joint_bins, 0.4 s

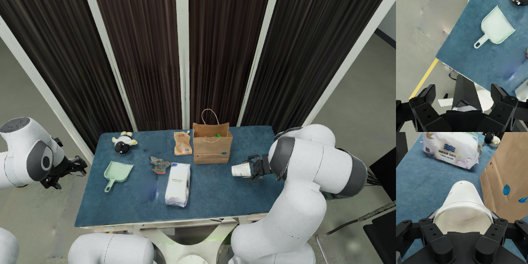R joints -16 13 -12 -143 62 114 138, 409 -279 108, 16 80 -58, 95 3 30, 66. L joints -5 -52 35 -147 27 100 -68, 254 466 344, 0 0 -100, 60 -80 0, 85. Camera -116 -2 1090, 63 -3 -78, -3 -100 2

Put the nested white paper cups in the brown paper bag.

134 123 131 167 83 101 137 198 128 128 128 128 128 128 128 255
